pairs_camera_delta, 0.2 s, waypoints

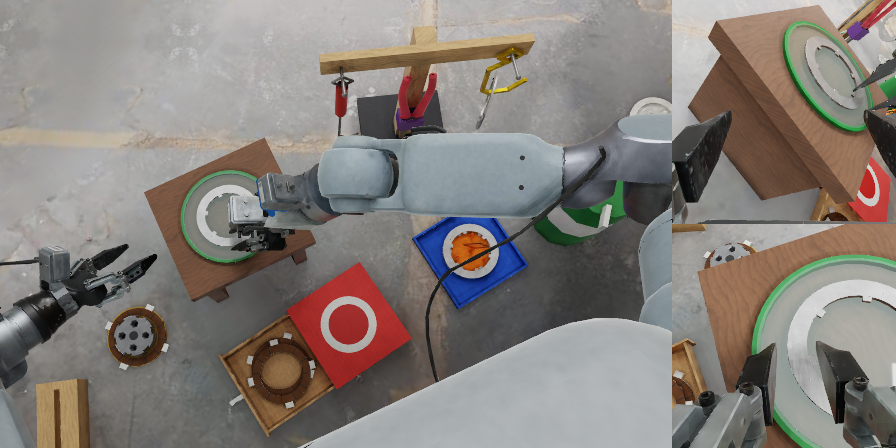R -160 25 1032, -63 29 72, -16 -96 25, 27. L -307 44 1010, 64 -50 58, 73 16 -67, 84. Camera 1200, 0 -24 -97

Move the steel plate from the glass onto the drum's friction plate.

R: position x=+0 y=-4 z=-14 rotation rx=+0.4 ry=-0.4 rz=+0.5 grip=+1 | L: position x=+16 y=-17 z=-15 rotation rx=-0.8 ry=-4.2 rz=+2.8 grip=-23
